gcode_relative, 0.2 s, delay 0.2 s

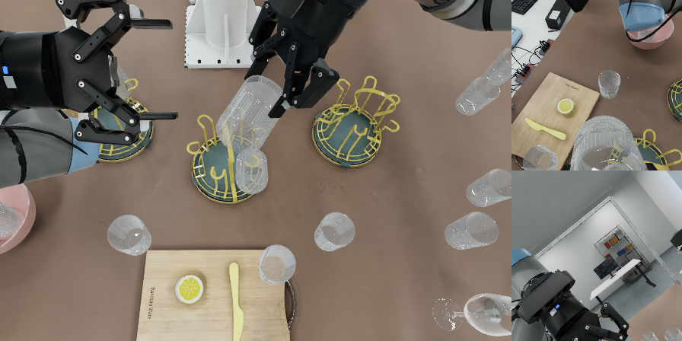R 595 -66 539, 1 100 0, 78 -1 -63, 88. L 552 39 439, 23 -42 -88, -91 -40 -4, 67. Camera 834 -16 815, -40 9 -91, 7 100 7

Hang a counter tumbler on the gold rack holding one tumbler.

T2 G91 G1 X-28.0 Y9.9 Z-27.4 A7.1 B3.6 C0.3 S26.8
